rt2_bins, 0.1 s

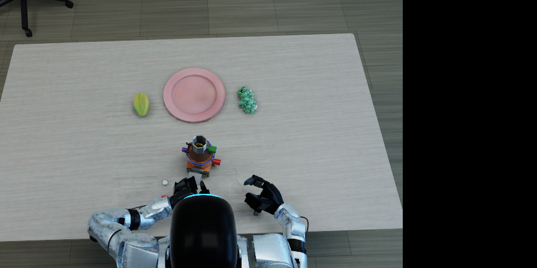R 188 -135 153, 28 64 72, 90 8 -42, 35, tips -52 61 120, -51 102 127, -62 41 42. L 230 30 90, 85 -19 -49, -22 -98 1, 43, tips 8 61 134, 9 110 131, 45 43 58. Camera -10 0 1082, 38 0 -92, -4 -100 -1

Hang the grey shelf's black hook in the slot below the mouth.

0 128 128 128 128 128 128 146 128 128 128 128 128 128 128 128 128 128 127 129 128 127 127 255 128 128 128 128 128 128 128 128 128
